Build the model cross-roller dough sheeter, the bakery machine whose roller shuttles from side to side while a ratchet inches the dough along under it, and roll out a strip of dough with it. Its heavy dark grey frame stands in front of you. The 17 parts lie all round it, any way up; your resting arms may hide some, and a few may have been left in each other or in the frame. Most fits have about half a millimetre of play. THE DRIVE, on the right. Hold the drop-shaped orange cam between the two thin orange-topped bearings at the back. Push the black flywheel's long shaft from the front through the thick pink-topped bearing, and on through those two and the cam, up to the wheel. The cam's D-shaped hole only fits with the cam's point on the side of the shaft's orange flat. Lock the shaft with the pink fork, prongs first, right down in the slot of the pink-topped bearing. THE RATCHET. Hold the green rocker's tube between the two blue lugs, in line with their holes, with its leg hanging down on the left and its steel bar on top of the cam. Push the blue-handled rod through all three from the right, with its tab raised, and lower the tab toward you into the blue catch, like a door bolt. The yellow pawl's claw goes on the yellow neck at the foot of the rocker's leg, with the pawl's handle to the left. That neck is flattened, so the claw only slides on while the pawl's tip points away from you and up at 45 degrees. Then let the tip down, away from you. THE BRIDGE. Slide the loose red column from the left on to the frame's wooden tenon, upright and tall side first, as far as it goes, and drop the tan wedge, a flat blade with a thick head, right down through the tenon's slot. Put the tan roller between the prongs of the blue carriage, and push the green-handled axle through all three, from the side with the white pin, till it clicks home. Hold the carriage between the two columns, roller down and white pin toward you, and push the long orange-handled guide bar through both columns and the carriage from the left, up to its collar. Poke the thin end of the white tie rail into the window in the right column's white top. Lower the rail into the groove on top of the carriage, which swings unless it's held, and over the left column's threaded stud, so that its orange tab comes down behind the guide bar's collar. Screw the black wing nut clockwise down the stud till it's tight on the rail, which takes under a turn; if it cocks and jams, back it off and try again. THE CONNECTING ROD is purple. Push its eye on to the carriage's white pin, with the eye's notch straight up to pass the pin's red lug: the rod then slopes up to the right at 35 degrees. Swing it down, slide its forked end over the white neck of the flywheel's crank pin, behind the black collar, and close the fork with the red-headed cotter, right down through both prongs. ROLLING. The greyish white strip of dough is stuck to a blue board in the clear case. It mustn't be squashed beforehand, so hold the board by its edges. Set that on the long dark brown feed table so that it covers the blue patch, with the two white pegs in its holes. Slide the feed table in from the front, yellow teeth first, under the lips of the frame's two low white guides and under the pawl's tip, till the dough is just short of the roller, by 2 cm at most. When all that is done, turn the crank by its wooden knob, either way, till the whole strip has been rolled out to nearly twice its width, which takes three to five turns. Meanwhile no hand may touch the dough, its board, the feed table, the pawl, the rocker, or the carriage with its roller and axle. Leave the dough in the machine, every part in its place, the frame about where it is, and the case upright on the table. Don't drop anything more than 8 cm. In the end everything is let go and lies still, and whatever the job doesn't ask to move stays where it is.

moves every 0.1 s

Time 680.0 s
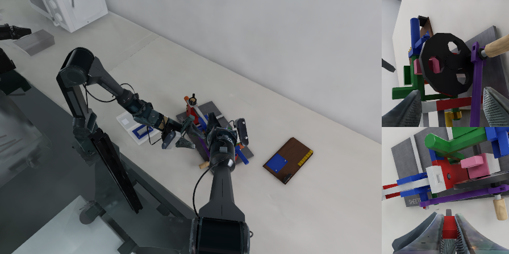C554 R524683365499584555521554418011 L512701373584550480447582481059

R507534478487487496490 L502532476506514505500
R510539479485486495490 L501524481504511503500
R510542482484486495490 L500513487502507501500
R507533487487490497490 L499505491501505500500
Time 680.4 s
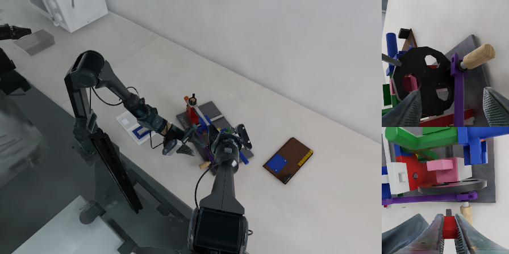C554 R528693360498590544537541417011 L513707369580554475442581489059

R504529492490493499490 L500503493500503500500
R502527495492495500490 L499503494
R501526496493497500490 L499504494
R502523498495498500490 L499503495
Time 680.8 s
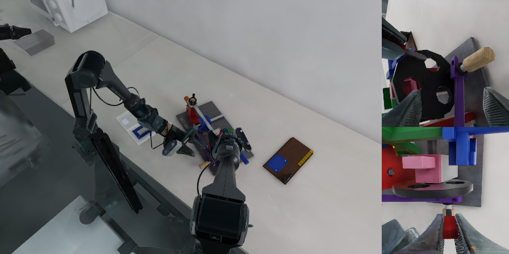C554 R529701358497593537545534417011 L513707368580554474442581490059

R501515499496500501490 L499502497
R500513500497500501490
R499513500498501502490
R498514501
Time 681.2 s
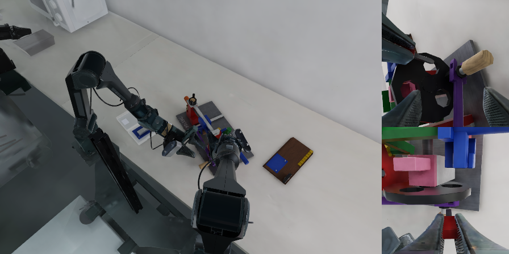C554 R529704358497593536546533418011 L513707368580554473442581490059

R498514501498502502490
R498514502498502502490
R497513501498502502490
R497510500498501502490
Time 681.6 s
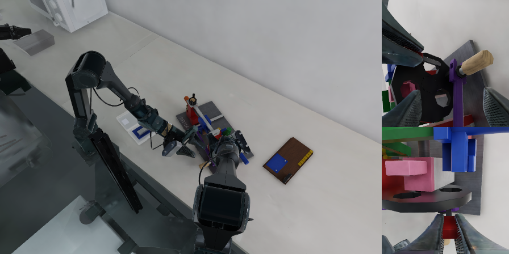C554 R529706359497593536545533417011 L513707368580554473442581490059

R497507499
R497506499
R498506499
R498506499498501502490
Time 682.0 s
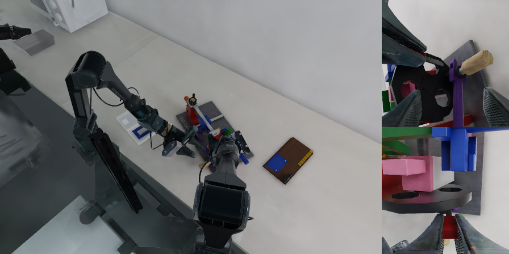C554 R529707359497594535545533417011 L513707368580554473442581490059

R498504499
R499502499
hold
hold
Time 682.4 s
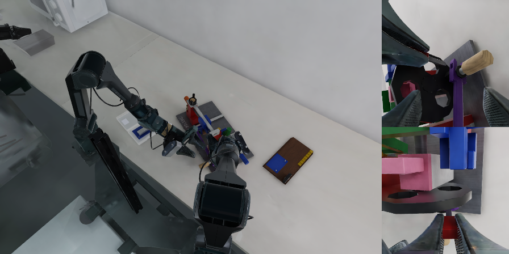C554 R528708359496594535544533417011 L513707368580554473442581490059

R499503499499501499490
R499504500500501498490
R499503500
hold
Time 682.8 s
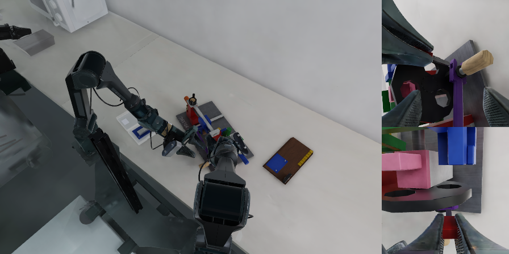C554 R528709359497594534544532416011 L513707368580554473442581490059

R501502501
R501503501
R501504502
R500504502
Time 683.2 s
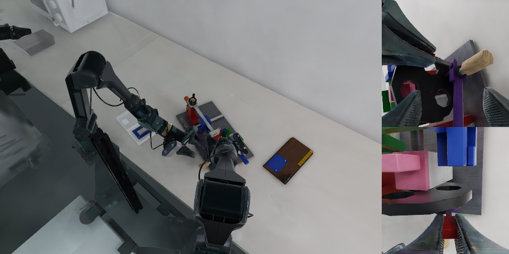C554 R528710359497594535544532416011 L513707368580554473442581490059

R500505502
R500506502
R500507502
R499507503
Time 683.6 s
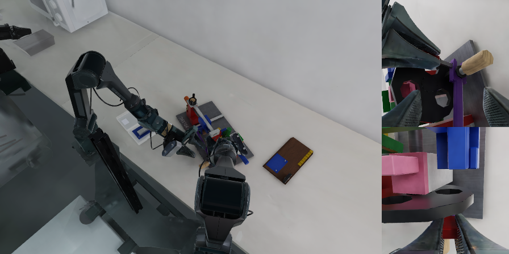C554 R528712360498594535544532416011 L513707368580554473442581490059

R499505501
R499503501
hold
hold
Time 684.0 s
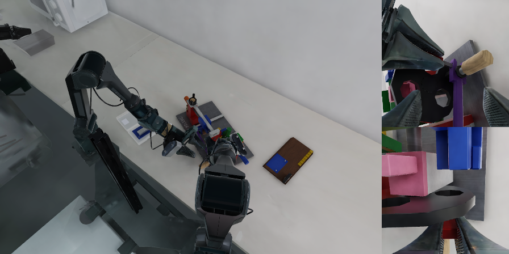C554 R528713360498594535544532416011 L513707368580554473442581490059

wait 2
R499502500
R499504501500500501490
R499507502
R499508502
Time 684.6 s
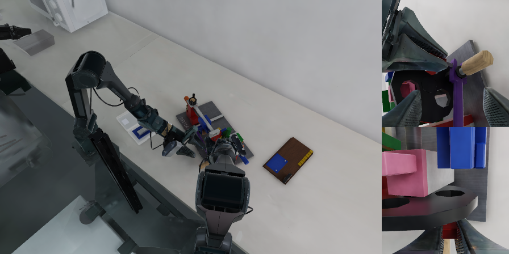C554 R527714361497594535544532416011 L513708368580554473442581490059

R499506501
R500506501
R499507501
R499506501
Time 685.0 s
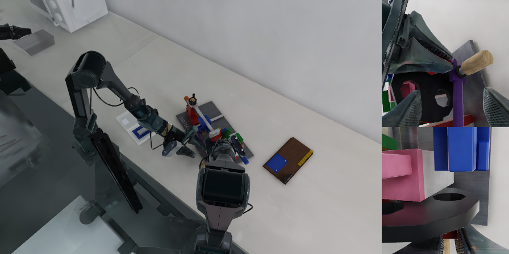C554 R527716361497594535544533416011 L513708368580554473442581490059

R499504501
hold
hold
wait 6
R500500499500500500514
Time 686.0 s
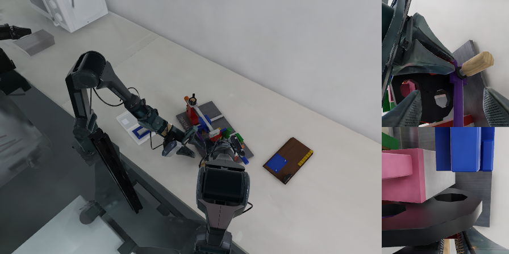C554 R527717362497594535544533416012 L513708368580554473442581490059

R500500500500500500514
R500500500500500500511
R500497501
R500497502
R500497502
R500497501
R500497502
R500497502
R500497501
R500497501
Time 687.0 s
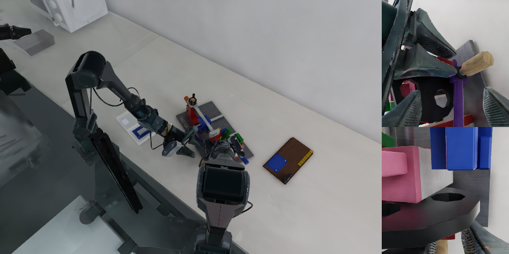C554 R527717361497594534544532416024 L513708368580554473442581490059

R500498501
hold
hold
hold
R501488496500500500509 L497501508500495502526
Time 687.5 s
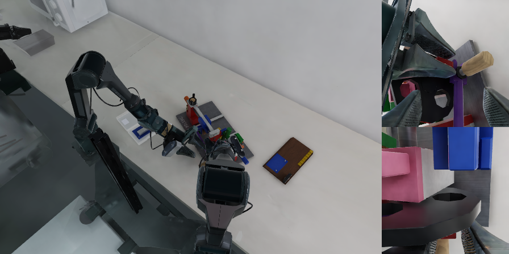C554 R527717361497594535544533416026 L513708368580554473442581490065

R501476491500500500509 L493501516499490505526
R502469485500499499505 L487502524498484510513
R503469481499498498500 L482500528498481512500
R511484473501494491500 L475500529498481516500
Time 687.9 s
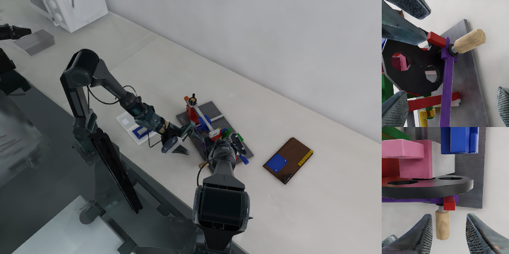C554 R526707357497593537546534418033 L509708375577561484437575479084

R517499467503490486500 L470500527498482518500
R525514466506491483500 L466501525500485519500
R531521471508492481500 L464501525501487519500
R527517482508494485500 L470501520501491515500
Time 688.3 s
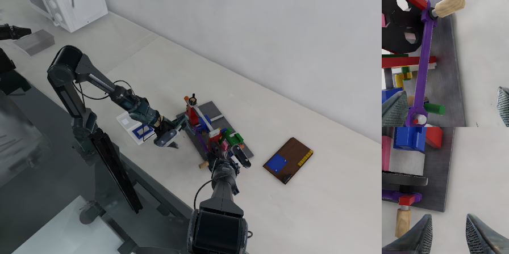C554 R533711346509590542558530424033 L499708382566575496427562470084

R532512490508497485500 L471501520501492515500
R538509494509500485500 L470500522502492515500
R540508495509502486500 L470500521502494515500
R542507496507504487500 L472499521502493514500
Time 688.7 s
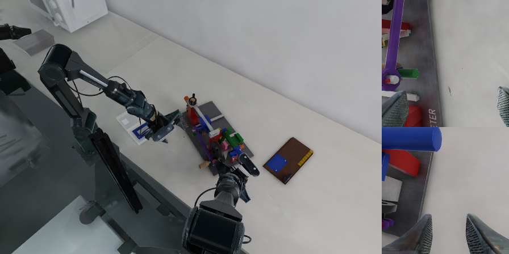C554 R545713344523583551561529426033 L489710389552585503421549464084

R543506496505505487500 L473498521503494513500
R546504496503505486500 L473498522502493513500
R534504496502504490500 L480497516502495509500
R535503496501504490500 L480498515501495509500
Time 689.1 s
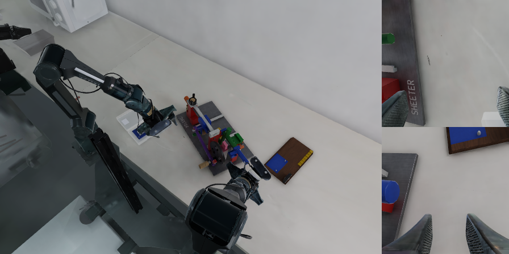C554 R557714344536576554561525424033 L480710395540591508418539458084

R538503496500503489500 L477498516500494510500
R544503495499503487500 L473499518500493512500
R534501498500501489500 L479498513500495510500
R535499500499499488500 L479499510499495509500
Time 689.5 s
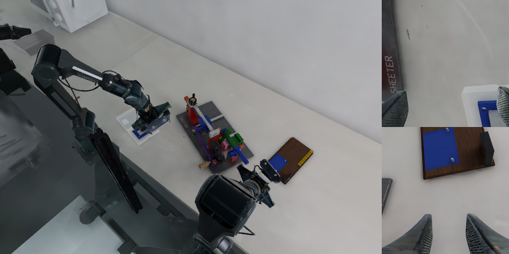C554 R569714342546572552560518422033 L473711400528595510417529453084

R539499501499497487500 L476499510498494510500
R544500501498497485500 L473500511497492511500
R534500501498497488500 L478499508497494509500
R529500502498496489500 L478499505496494509500
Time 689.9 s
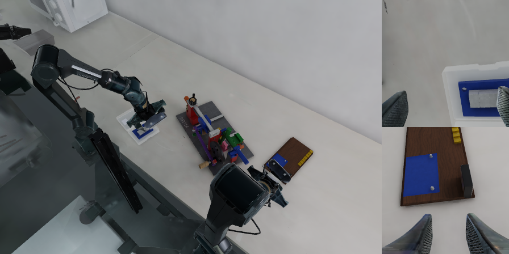C554 R580714342554566552563509423033 L465712403517598510419520445084

R526501501498495490500 L478499504495494509500
R525502502498494491500 L478499503495493509500
R521502502498495492500 L480499502495494508500
R514502502498496494500 L487498501497497505500
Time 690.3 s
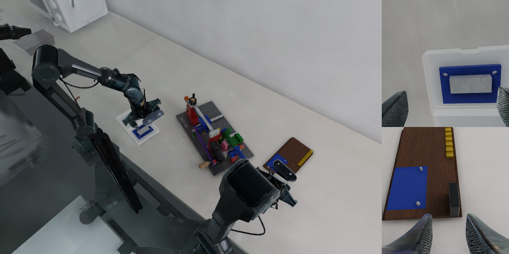C554 R587714343557562554567503426033 L459713405508599507422510438084

R508502501499498497500 L490497500497498504500
R505501500 L491497499497498503500
R504502500 L490497498496497504500
R503502500 L490498498496497504500
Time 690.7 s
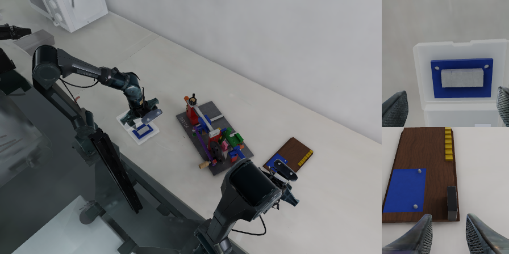C554 R588714343557562554568501427033 L456713405504600504424506435084

R503502500 L489498498496497504500
R502501500 L489498498497497504500
L491498498497498503500
L494498497498499502500
